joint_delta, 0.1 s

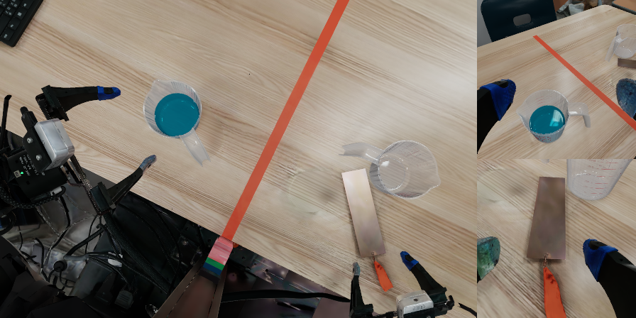R joints -22 44 -20 54 8 26 50, 177 -243 48, 71 56 -43, 63 -78 2, 73. L joints 63 -37 -19 116 -19 -25 -24, 184 170 218, 81 -54 -23, -56 -83 -3, 92. Camera 154 5 752, 10 5 -99, 45 -89 0

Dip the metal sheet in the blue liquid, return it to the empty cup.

R535480485467485501495494
